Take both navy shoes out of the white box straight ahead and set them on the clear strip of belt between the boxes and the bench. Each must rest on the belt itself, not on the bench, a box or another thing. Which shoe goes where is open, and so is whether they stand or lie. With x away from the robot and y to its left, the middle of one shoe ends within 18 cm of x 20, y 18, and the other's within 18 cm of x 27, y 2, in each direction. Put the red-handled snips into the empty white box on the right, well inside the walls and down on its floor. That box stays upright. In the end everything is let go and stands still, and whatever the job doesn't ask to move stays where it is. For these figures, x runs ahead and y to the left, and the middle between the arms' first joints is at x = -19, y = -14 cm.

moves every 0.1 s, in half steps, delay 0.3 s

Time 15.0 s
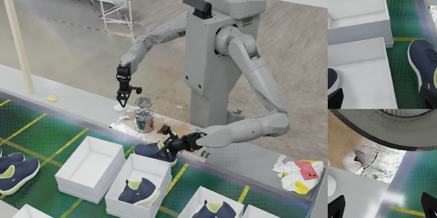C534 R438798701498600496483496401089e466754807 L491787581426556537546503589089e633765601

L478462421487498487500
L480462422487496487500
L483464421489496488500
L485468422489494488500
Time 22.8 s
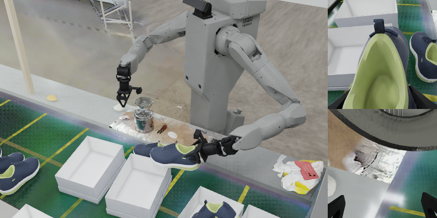C534 R438798701498600496483496401089e466754807 L524780567417547530535503594062e657761614

L566496520503502509490
L566502520504502508490
L568506524504504508490
L569500519503504509490
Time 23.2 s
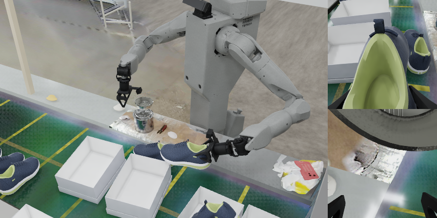C534 R438798701498600496483496401089e466754807 L539780569415543532537504593062e665760624

L544498513503502507490
L542504513504500505490e507514543
L553508514503502507490e505520554
L568510514502502508490
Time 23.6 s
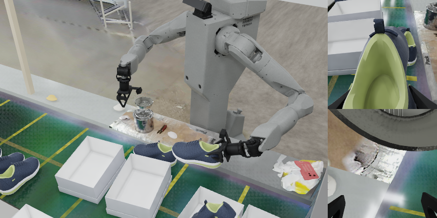C534 R438798701498600496483496401089e466754807 L552782573415539535539503592062e672760634

L542512509503500507490
L537526510e494520537
L537532510503502507490e489526538
L542538509502502508490
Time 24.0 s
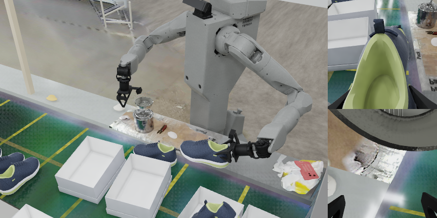C534 R438798701498600496483496401089e466754807 L563785575415537537540502591062e673762643

L533554505503500507490
L522560503502502504490
L515560503
L504558498
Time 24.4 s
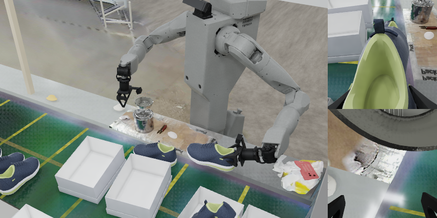C534 R438798701498600496483496401089e466754807 L571793578414534539542502591062e673765649

L497558493499500504490
L493558496
L493552496501502503490
L496542495e493500478
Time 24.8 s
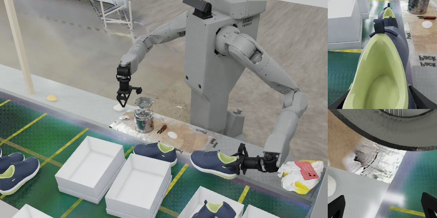C534 R438798701498600496483496401089e466754807 L575808579415534541543500590062e671767650

L496532492e499494476
L495520489
L496512488501500503490
L492510490
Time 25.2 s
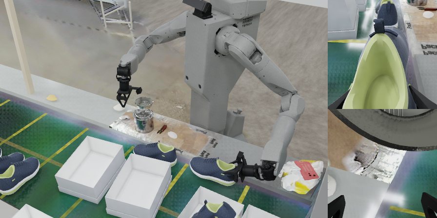C534 R438798701498600496483496401089e466754807 L575820580416534542545499589062e668770649

L491506492
L493504493e505490482
L494502494e506488480
L496502492
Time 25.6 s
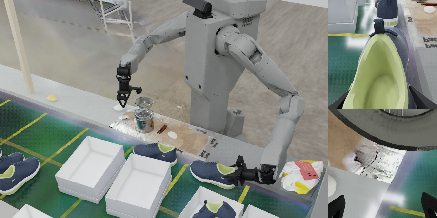C534 R438798701498600496483496401089e466754807 L575826580416534543545498589062e667769647

L498506492
L496504495
L496500495
L496498495e504494491
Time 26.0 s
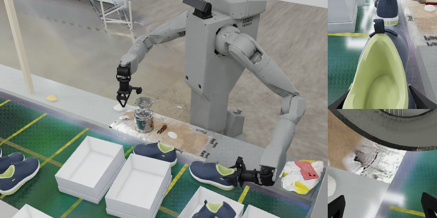C534 R438798701498600496483496401089e466754807 L575827580416533543545499589062e668769645

L494500494e504494491
L494500494
L496500495
L496498495
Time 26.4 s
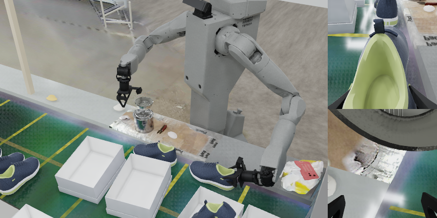C534 R438798701498600496483496401089e466754807 L575827579416532544546499589062e668769644

L496500495
L496500495
L496500495500498500529
L496500495500498500529
L498498496499500502525
L503496502500504500506
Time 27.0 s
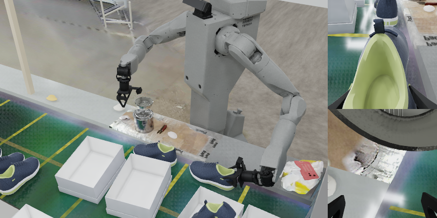C534 R438798701498600496483496401089e466754807 L575827579416532544546499589063e668768644

L503498502
hold
hold
L504484501
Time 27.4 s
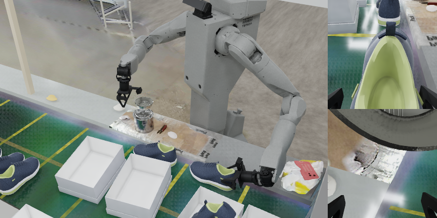C534 R438798701498600496483496401089e466754807 L574827579415532542545500589089e668768644

L507466497
L513440494
L516424494
L517422497
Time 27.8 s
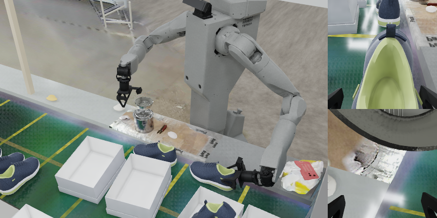C534 R438798701498600496483496401089e466754807 L574825578415532542545500589089e669767644

L516426498
L513446502
L509464504
L504486505e501504510
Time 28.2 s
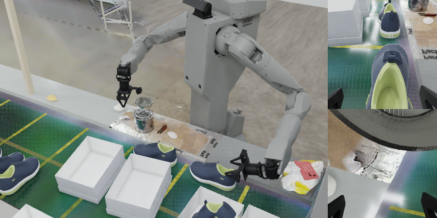C534 R438798701498600496483496401089e466754807 L577810576415532542544501590089e674762644

L502498504e496508509
hold
hold
hold
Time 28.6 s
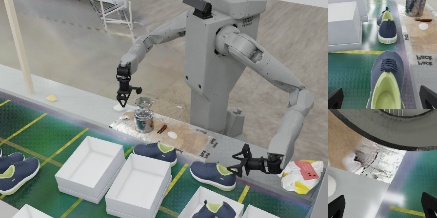C534 R438798701498600496483496401089e466754807 L579803576416532543545500589089e676759644

hold
R511480498494498506500
R523460494487496508500
R535442494484492513493e489454538
R537442498484492513493e487446542
R546444507488488514492
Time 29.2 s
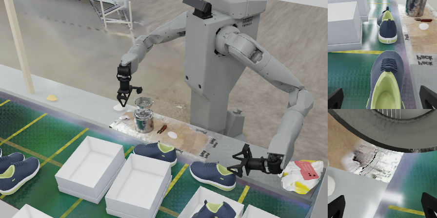C534 R439796700496600494484493401089e466753809 L579803576415532543545500589089e676760645

R549442502489484517500
R572458505494478513492
R582468507495476511495e498468525
R598488512499470509491e500474522
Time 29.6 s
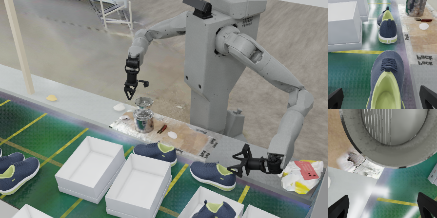C534 R448785699488598483493482402079e466745816 L579803576415532543545500589089e676760645

R603494516503464509494
R600506509503462509491
R603522508506460506494
R600540505508460503492
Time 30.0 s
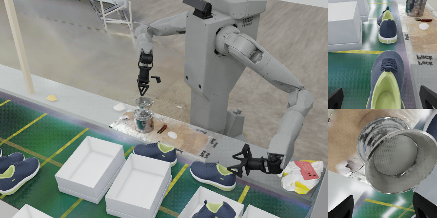C534 R466781701485596478513480403067e466741820 L579803576415532543545500589089e676760645

R592550499507460500495
R581558494507462500495e509534479
R572564490507464500500e507534476
R553562482506464502500
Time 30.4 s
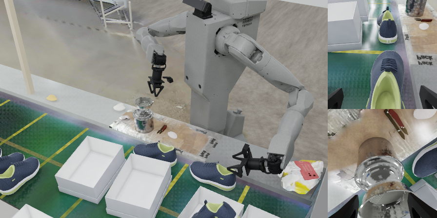C534 R485786702486596478541485410056e468745820 L579803576415532543545500589089e676760645

R533558476506466506500
R530560477508468510500
R527558477508468510500
R518554473508468513500
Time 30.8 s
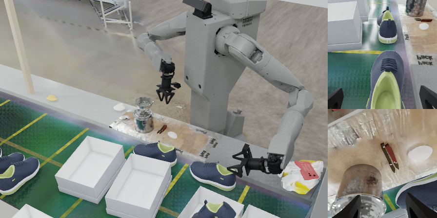C534 R499799701491598481564491424052e471753815 L579803576415532543545500589089e676760645

R511552473509470516500
R506538477507478512500e489516459
R505526482503484507500e483504467
R492508487501492506500
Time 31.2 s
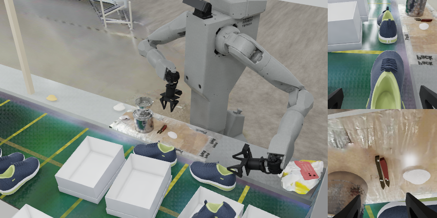C534 R504811698487598485580501441052e473760808 L579803576415532543545500589089e676760645

R489500491
R498500496
hold
hold
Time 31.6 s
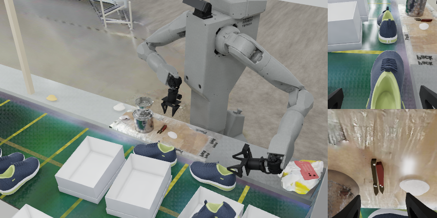C534 R505816696484598486586507449052e471762803 L579803576415532543545500589089e676760645

hold
R492516494498500503494
R483532489494500508494
R481546489493502510500
R484548492494502508500
R489550495497502505500
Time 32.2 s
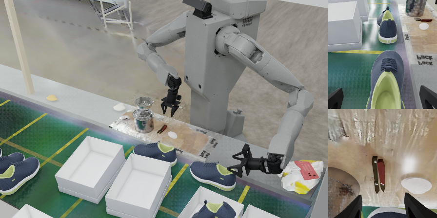C534 R504817695483597485585507449049e471762803 L579803576415532543545500589089e676760645

R490544493498500503500
R492538494498500503500
R493530496
R501520498
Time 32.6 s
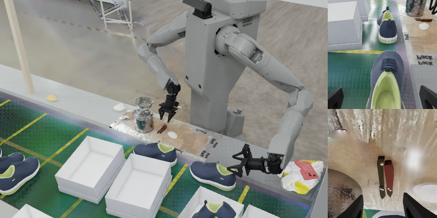C534 R498826692475595481585511448046e473763803 L579803576415532543545500589089e676760645

R501516498
R502516497
R501518498
R501516498
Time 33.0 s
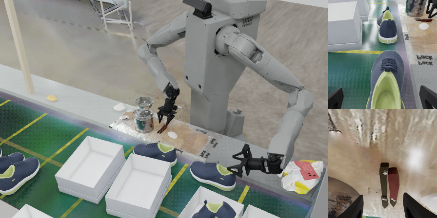C534 R496831691474594480584512448046e473764803 L579803576415532543545500589089e676760645

R501516498
R501516498
R503512499
R504506501
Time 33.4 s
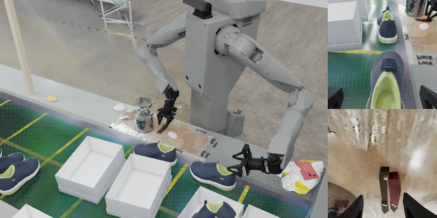C534 R495834690474594480584512448046e473765802 L579803576415532543545500589089e676760645

R506504499
R507502500
R506502502
R503502502
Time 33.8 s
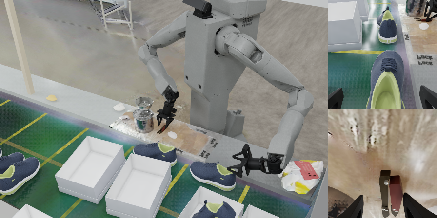C534 R495836690474594480584512448046e473765802 L579803576415532543545500589089e676760645

hold
hold
hold
R501502498497500498500
R505506496493498493500
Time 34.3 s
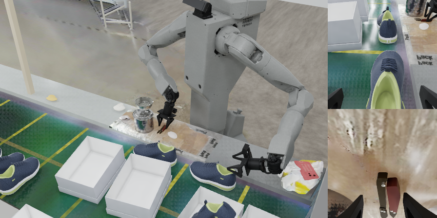C534 R496836690474595480584512448046e474765802 L579803576415532543545500589089e676760645

R506508499496498492500
R499508504499498494500
R498508503
R495506504
R493504503
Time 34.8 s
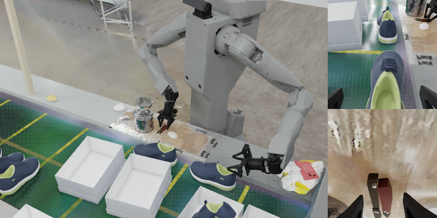C534 R497837688479595476586506449046e474765803 L579803576415532543545500589089e676760645

R500500500
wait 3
R499502502500500500460
R499500502500500500460
R499500502500500500470
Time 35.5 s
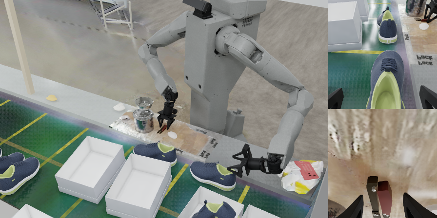C534 R497837689480595475586504449046e473764803 L579803576415532543545500589089e676760645

R498500499500500500485
R499500497500500500485
R498500499500500500485
R501478506
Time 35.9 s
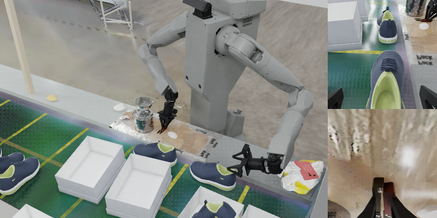C534 R498837689480595475586504449016e474764803 L579803576415532543545500589089e676760645

R507458512
R513434487492508497490
R513420456486518496490
R510426425482526495490
R516440405477528492490
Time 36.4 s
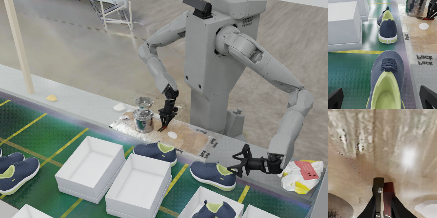C534 R498833690480595476585505448016e473764803 L579803576415532543545500589089e676760645

R511450404477530492490
R502452410479530491490
R485456418482532491490
R476456421482532491490
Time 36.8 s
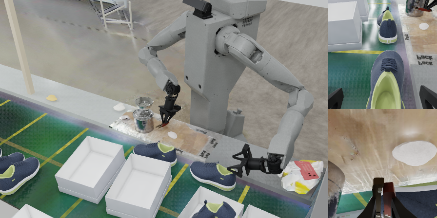C534 R498820678478592469575496434016e474768797 L579803576415532543545500589089e676760645

R466460429483532489490
R461462433484532487490
R448464437486534488490
R443466438486534488490
